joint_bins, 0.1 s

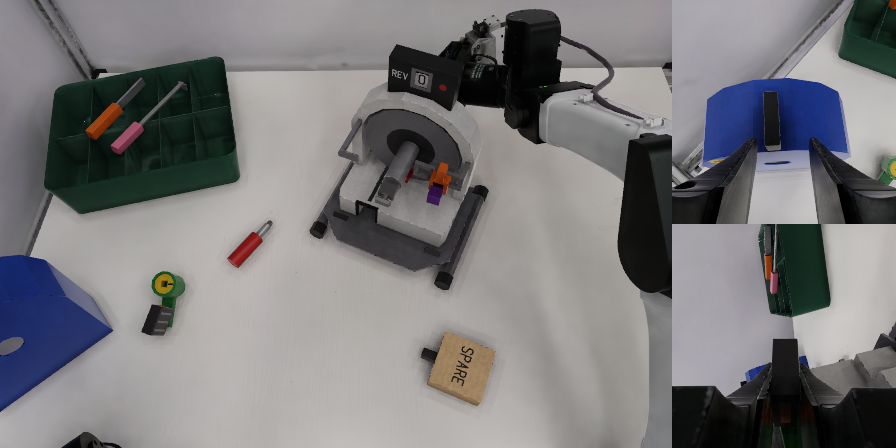R joints 12 135 100 10 -51 70, 529 -32 157, 39 88 -26, -10 -24 -97, 16. L joints 39 22 41 -40 -1 0, 156 437 250, 73 59 -35, 63 -78 1, 36. Camera -3 6 703, 50 7 -86, 4 -100 -5

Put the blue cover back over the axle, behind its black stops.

128 128 128 128 128 128 10 128 128 128 128 127 128 108
